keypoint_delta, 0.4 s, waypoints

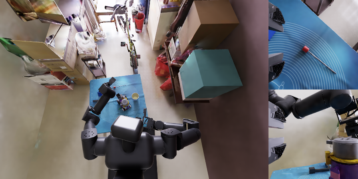R -108 1063 125, -97 7 24, 7 100 -3, 20. L -292 1189 469, -5 93 37, 77 27 -58, 47. Camera 1341, -1 94 35, 100 1 0

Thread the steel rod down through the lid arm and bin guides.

R500500500499496500500505500 L513545522502490531484507477
